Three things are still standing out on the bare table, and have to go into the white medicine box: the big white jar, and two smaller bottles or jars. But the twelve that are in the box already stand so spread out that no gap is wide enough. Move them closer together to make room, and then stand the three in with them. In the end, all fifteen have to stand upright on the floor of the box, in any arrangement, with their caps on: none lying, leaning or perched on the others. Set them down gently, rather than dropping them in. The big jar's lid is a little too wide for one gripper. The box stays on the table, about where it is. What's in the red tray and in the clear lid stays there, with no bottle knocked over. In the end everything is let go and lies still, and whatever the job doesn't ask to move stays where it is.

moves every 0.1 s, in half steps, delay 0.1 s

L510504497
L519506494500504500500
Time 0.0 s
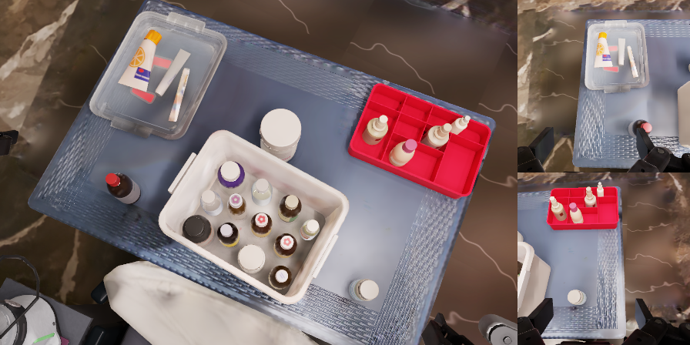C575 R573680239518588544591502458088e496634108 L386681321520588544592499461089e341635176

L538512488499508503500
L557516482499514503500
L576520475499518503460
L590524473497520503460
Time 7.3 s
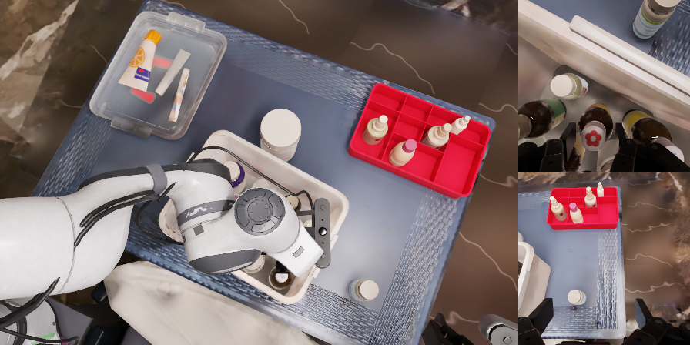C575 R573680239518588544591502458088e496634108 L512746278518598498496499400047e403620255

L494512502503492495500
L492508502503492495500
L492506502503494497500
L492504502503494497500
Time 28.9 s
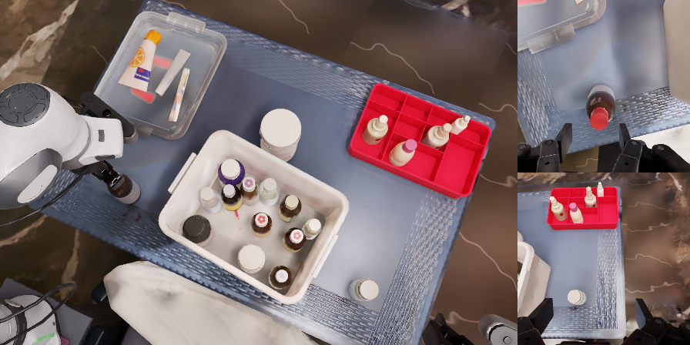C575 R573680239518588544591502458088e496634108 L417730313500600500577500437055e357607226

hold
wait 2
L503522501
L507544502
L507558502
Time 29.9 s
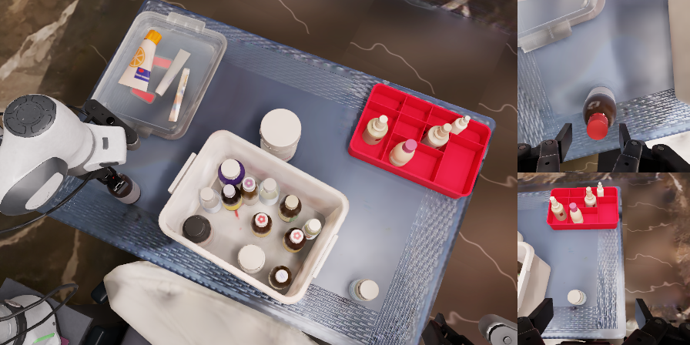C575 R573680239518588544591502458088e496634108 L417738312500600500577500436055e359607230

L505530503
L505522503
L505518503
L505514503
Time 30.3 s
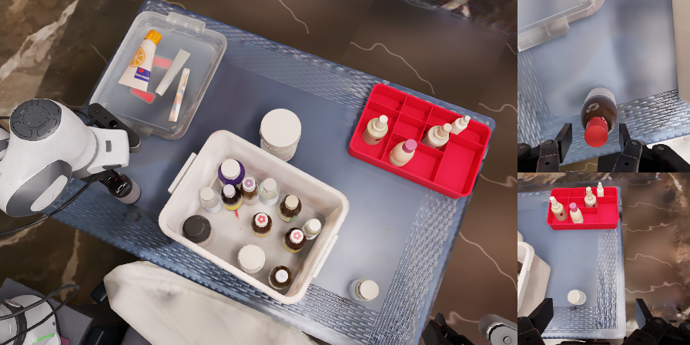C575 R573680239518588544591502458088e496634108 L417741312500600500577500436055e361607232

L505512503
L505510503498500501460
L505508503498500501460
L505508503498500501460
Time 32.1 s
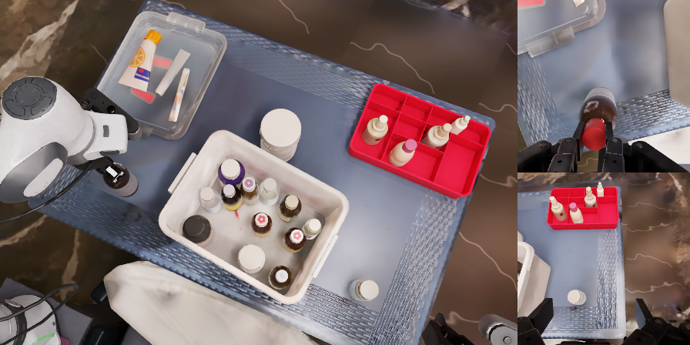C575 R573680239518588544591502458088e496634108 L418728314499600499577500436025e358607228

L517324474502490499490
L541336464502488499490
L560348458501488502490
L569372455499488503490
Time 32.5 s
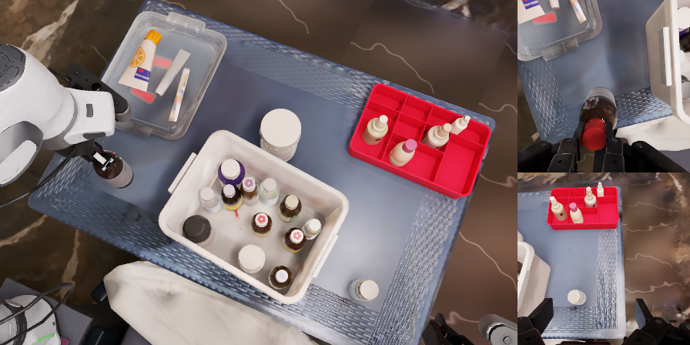C575 R573680239518588544591502458088e496634108 L423705313501600500578499438025e352608220

L572392456499488503490
L571416460499488503490
L570432463499488503490
L574452463497488505490
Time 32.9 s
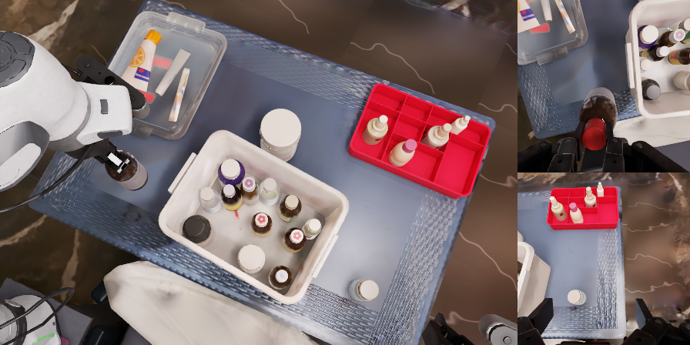C575 R573680239518588544591502458088e496634108 L434690308502600501580499439025e353609219

L579466464497488505490
L581480463497488505490
L583490463497488503490
L583494463497486503490
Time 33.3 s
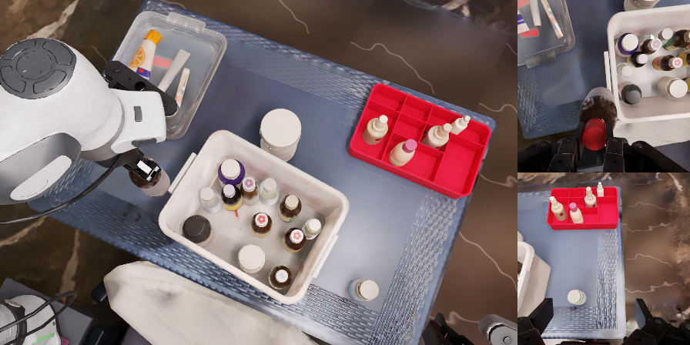C575 R573680239518588544591502458088e496634108 L447687303501600501581499441025e357608222

L584496467497486503490
L584498469499488503490
L587498470501488502490
L589500469500488500490
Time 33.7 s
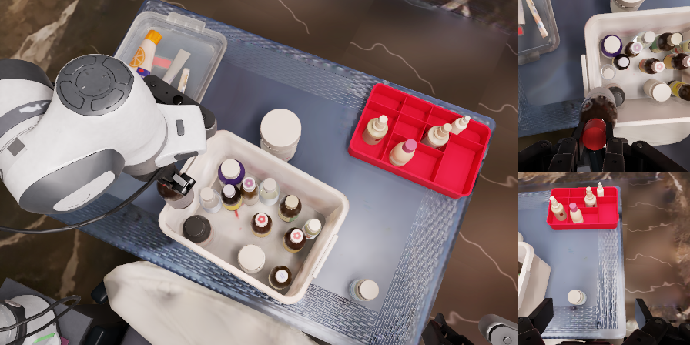C575 R573680239518588544591502458088e496634108 L459689298500600499582499443025e363607227

L589500469502488499490
L586506472502488499490
L576508475502488499490
L560506483503488501490
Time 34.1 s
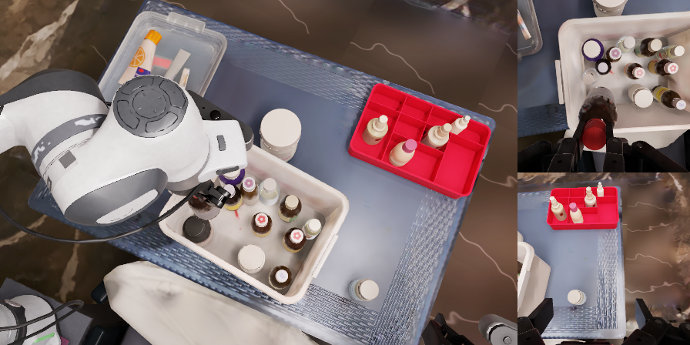C575 R573680239518588544591502458088e496634108 L472692293500600498583499445025e370607232

L543510490503490501490
L530510495504490501490
L521508500505490503490
L516506499505490503490
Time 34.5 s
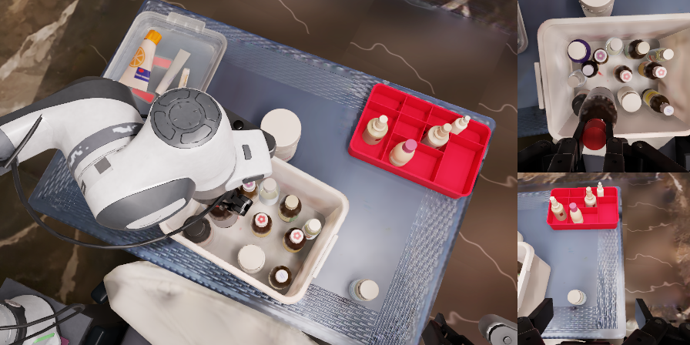C575 R573680239518588544591502458088e496634108 L479696291501600497584498446025e375607236

L513500500507492502490
L509494501507492502490
L505494503509494501490
L503494503509494501490
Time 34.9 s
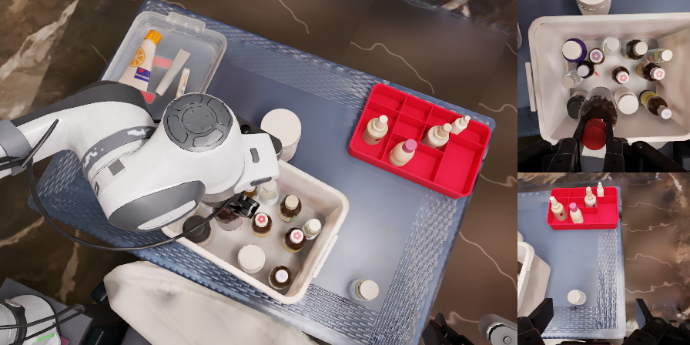C575 R573680239518588544591502458088e496634108 L481699290501600496585497447025e377608238

L503498501509494501490
L503498501507492502490
L498496501507492502490
L497492503507492502490
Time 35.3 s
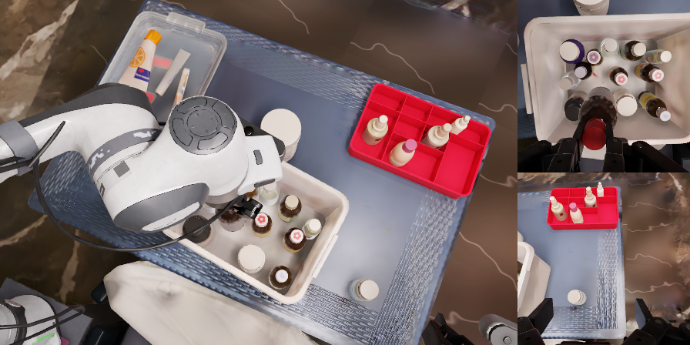C575 R573680239518588544591502458088e496634108 L482701290501600496585497447025e377608239

L495488504509494501490
L494484502509494501490
L494484502509494501490
L492484502509494501490
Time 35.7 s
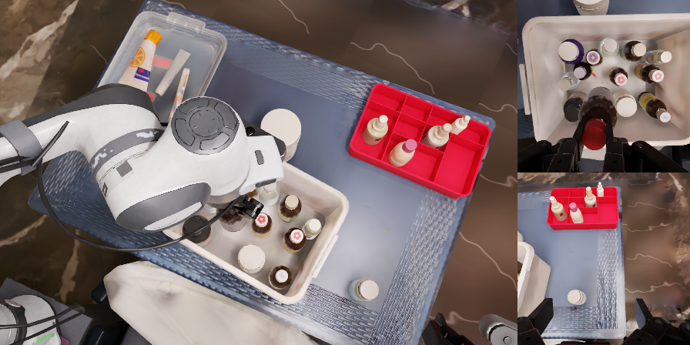C575 R573680239518588544591502458088e496634108 L482702290501600496585497447025e378608239

L494484500507494502490
L494484500504496501490
L494486500
L494492500
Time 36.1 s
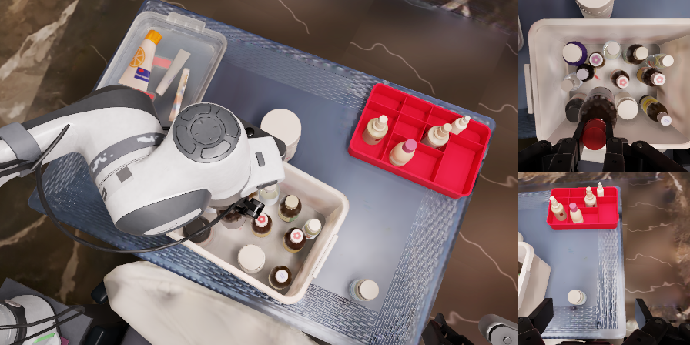C575 R573680239518588544591502458088e496634108 L483700291500600499586499449025e377608238

L493498498
L493502498
L493504498
L493504498
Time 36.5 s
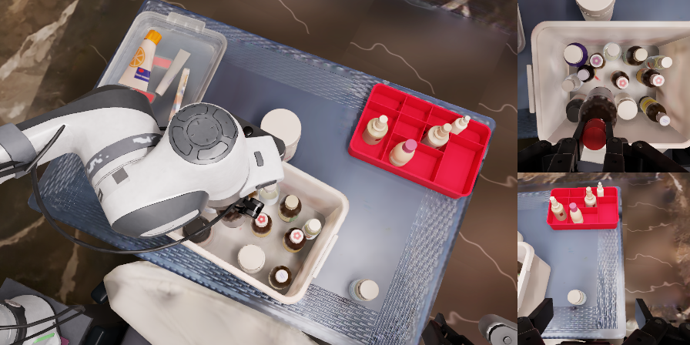C575 R573680239518588544591502458088e496634108 L482699291501600500586499450025e377608238

L496504499
L496502501
hold
hold
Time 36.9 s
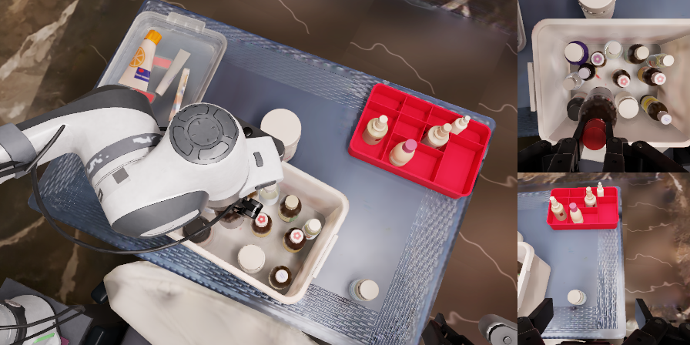C575 R573680239518588544591502458088e496634108 L482699290500600499586500450025e377608238

hold
L501510502
L501520504
L501534504
L504548505
L508556506
L511562507
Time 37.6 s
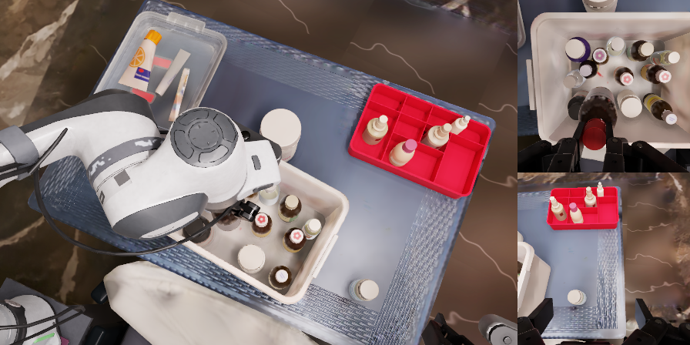C575 R573680239518588544591502458088e496634108 L480703290499600499587500450025e377608238

L513562506
L513562506
L513562506
L514562506
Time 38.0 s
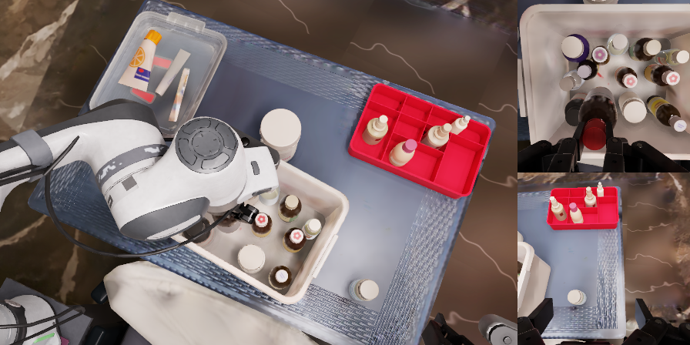C575 R573680239518588544591502458088e496634108 L480712290499600498586500450025e379608240

L514560504
L514560504
L515560501
L515562501
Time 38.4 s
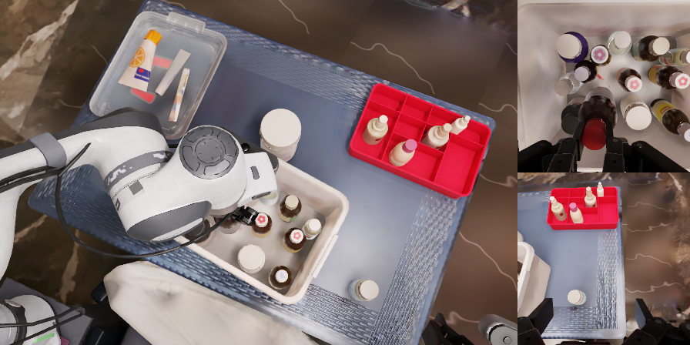C575 R573680239518588544591502458088e496634108 L480720291499600498586500449025e381609242

L515562501
L516562499
L516562499
L516562499
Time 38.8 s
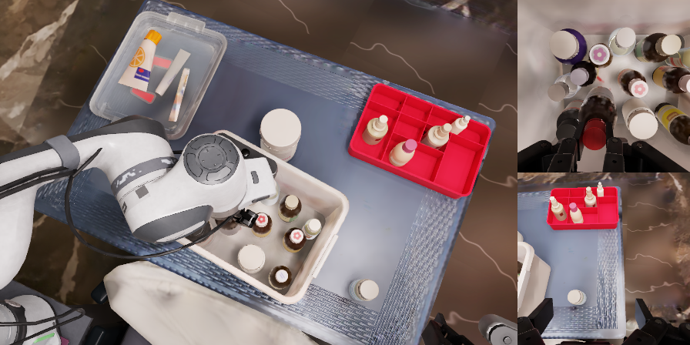C575 R573680239518588544591502458088e496634108 L480728291499600498586500450025e383610244

L516556497
L514550498
L513542496
L513534496
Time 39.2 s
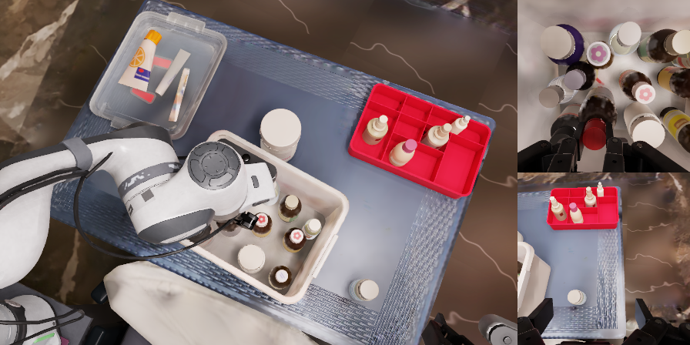C575 R573680239518588544591502458088e496634108 L480736291498600498586500449025e386611247

L518524498
L523516499
L534510502
L544506505
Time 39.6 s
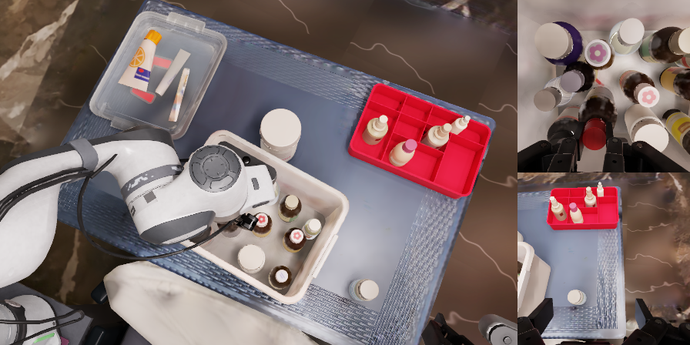C575 R573680239518588544591502458088e496634108 L480739291498600498586501450025e388611249

L557504507503500495490
L564504509
L568506510
L571508511
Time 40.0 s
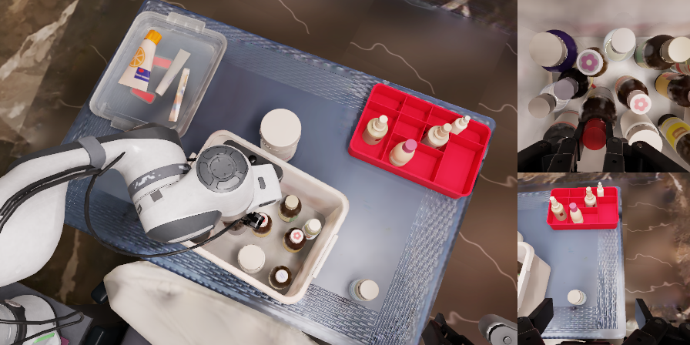C575 R573680239518588544591502458088e496634108 L483738292499600500586500449025e389612250

L571508511
L571508511
L566508510
L562506509
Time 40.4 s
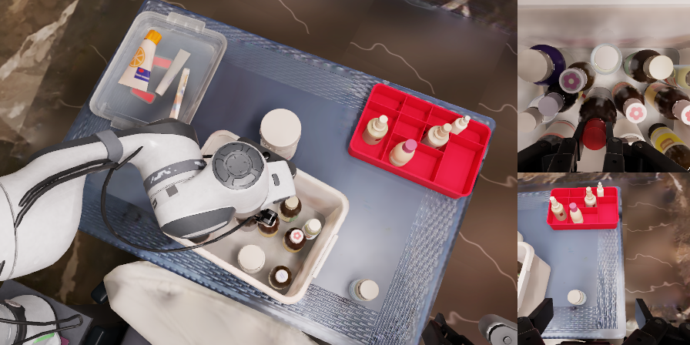C575 R573680239518588544591502458088e496634108 L490739294501600500586500449025e393614253

L555506507
L550508505
L545510504
L541512504
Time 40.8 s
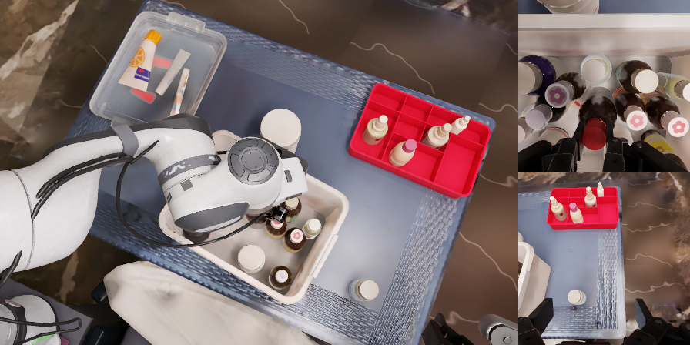C575 R573680239518588544591502458088e496634108 L495739295501600500586499449025e396617256

L539514504
L539512502
L534510502
L531508498
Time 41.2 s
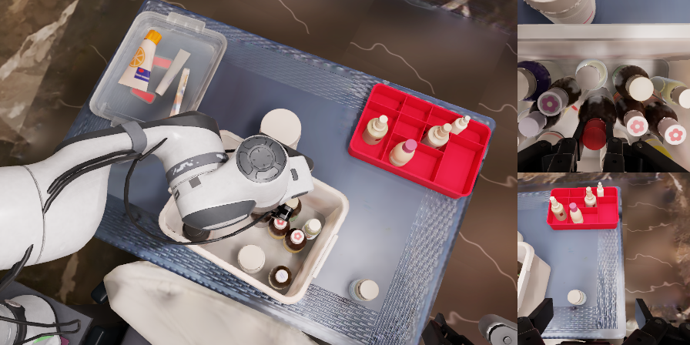C575 R573680239518588544591502458088e496634108 L497740296500600500586500449025e398618257

L527506498
L525506498
L525504498
L524504496
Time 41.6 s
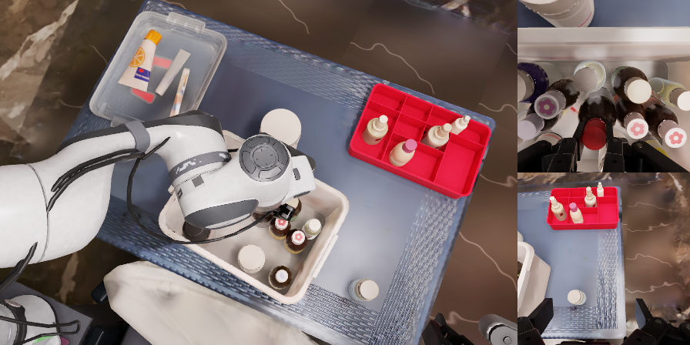C575 R573680239518588544591502458088e496634108 L498740296500600500586500449025e399619258

L522504497
L516504497
L506504500
hold
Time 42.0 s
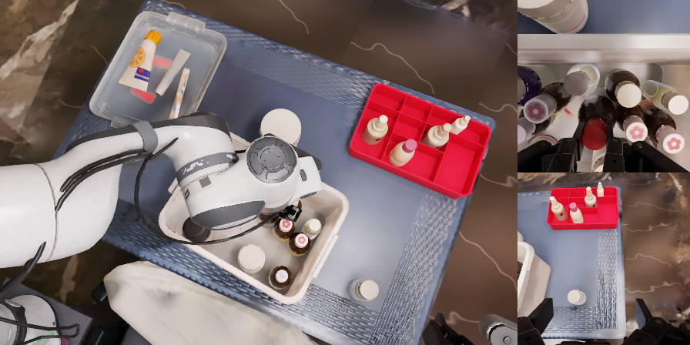C575 R573680239518588544591502458088e496634108 L501741296501600500586499449025e401620259

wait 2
L496498499
L496498499
L496498499
L496498499
L496498499
L496498499
L496498499
L496498499
L496498499
L496498499
L496498499
L496498499
L496498499
L496502499
L496508499
L498508501501500497524
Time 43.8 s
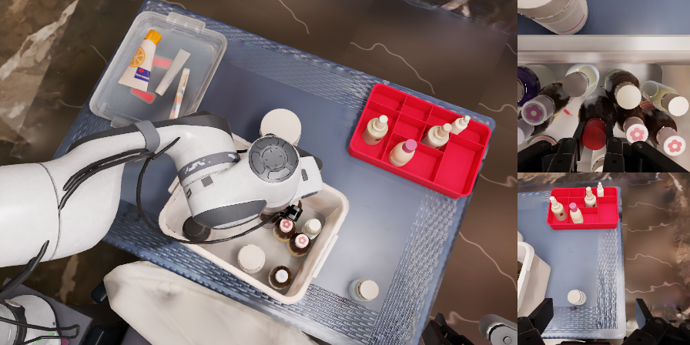C575 R573680239518588544591502458088e496634108 L501741296501600499586499450025e401620259

L498508501501500497524
L501502502501500497524
L501500502501500497515
L498492501501500497506
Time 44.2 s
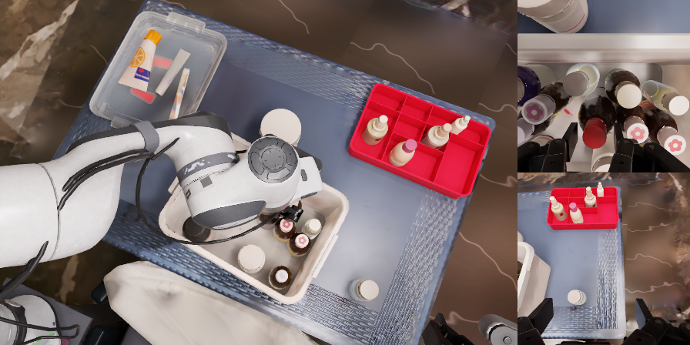C575 R573680239518588544591502458088e496634108 L501741296501600500586499450046e401620259

L498484501
L494466500
L491450499
R497510503 L477434499500500500500
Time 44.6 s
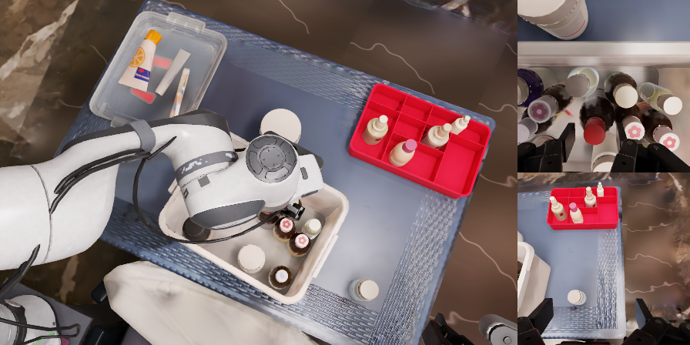C575 R573680239518588544591502458088e496634108 L502737297502600501586499450049e399618257

R494520506498500501500 L466422500500498500500
R494520506 L468442500
R487538513496498501500 L448458502499500498500
R483552518494498502500 L428476504499500498500
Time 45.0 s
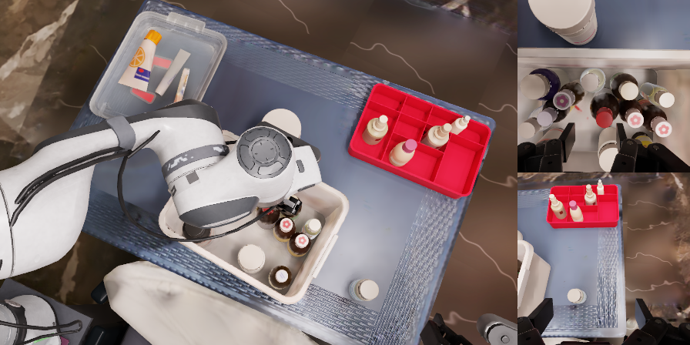C575 R573681239518588543591502458088e496633109 L499726298502600504587500451049e394615253

R474572525492496502483 L410490508499502498500
R470586531490496503483 L401496511501502497500
R467592534489496504486 L399500514
R465596534489496506500 L399502514502502493500
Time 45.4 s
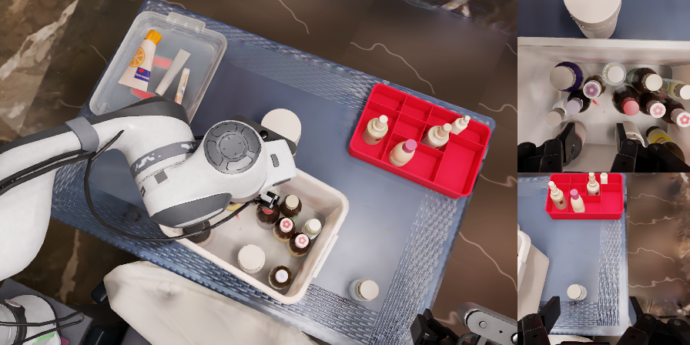C575 R570690241516590540592501460074e498631111 L487722300501600506588502452049e386611247

R463596535489496506500 L401504513504502492500
R463596535489498506500 L401502513504502492500
R463596535489498506500 L401502513504502492500
R463596535489498506500 L403500512504504492500
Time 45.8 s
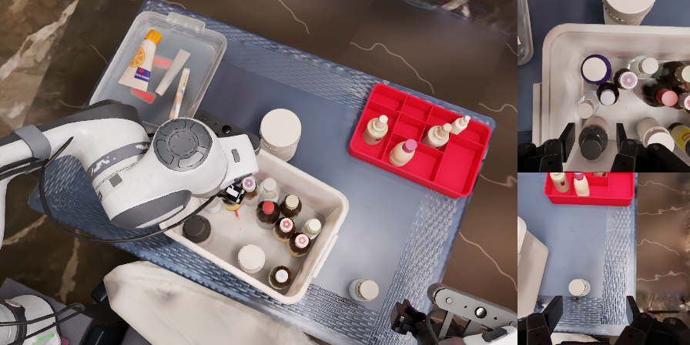C575 R566704244514593534593499463071e503624116 L473722303502600508588502453049e377608240

R463596535490498507500 L404500514504504492500
R463596535488498508500 L404500514504502492500
R463598535488498508500 L406500516506502492500
R463598535487498506500 L406498516506502492500
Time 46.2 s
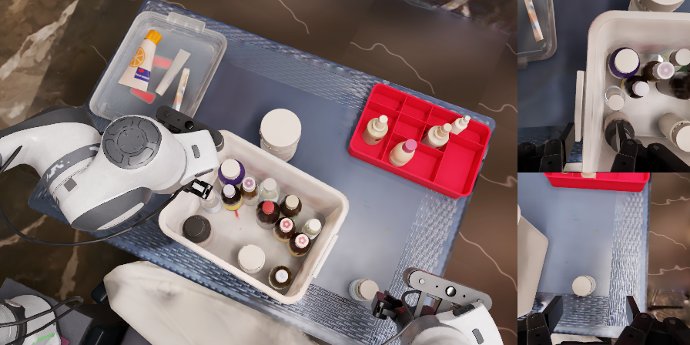C575 R562717248511595529594499466071e508617126 L458721306503599510589502454049e369607233

R462600533487498506500 L408498515506504492500
R464600533487498506500 L408496515506504492500
R469594527490498507500 L409492517505504490500
R476588524492500507500 L409490517506502492500
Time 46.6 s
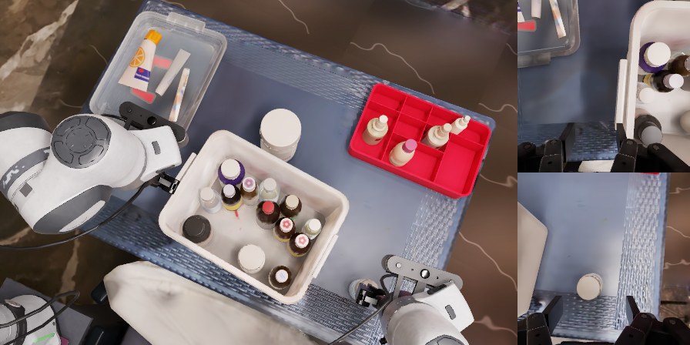C575 R557731251509597523595499468071e514611140 L444721308505599513589502454049e361607225

R483570520494500506500 L411482516506502492500
R487554519 L413474517506502492500
R488532516 L415464517506504492500
R490516516 L415456517506504494500
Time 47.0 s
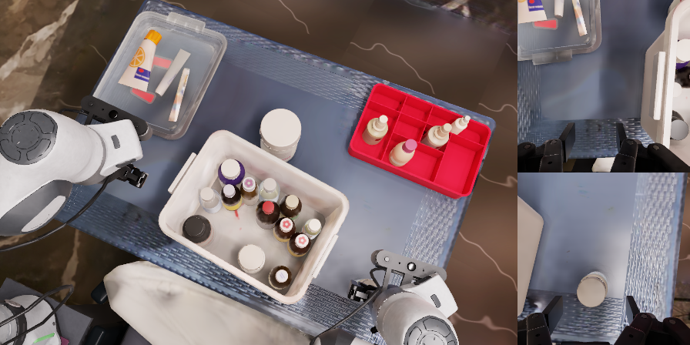C575 R556741252507598519595499469071e519607152 L430718311507599515590500456049e353609217

R492504513 L432462511505504496500
R491500511 L432458509506504498500
R490498509 L432458509506504498500
R490500507 L440462511504504501500
